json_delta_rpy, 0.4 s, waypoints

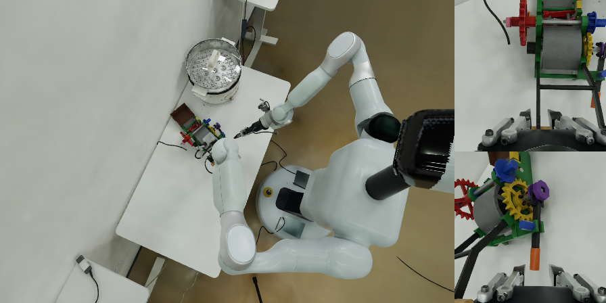R 483 -152 98, 59 42 -69, -40 -59 -70, 32. L 548 7 208, 26 -9 -96, -41 -91 -3, 22. Camera 390 213 1336, 9 -21 -97, -93 -37 0

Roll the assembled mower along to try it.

{"done": true}
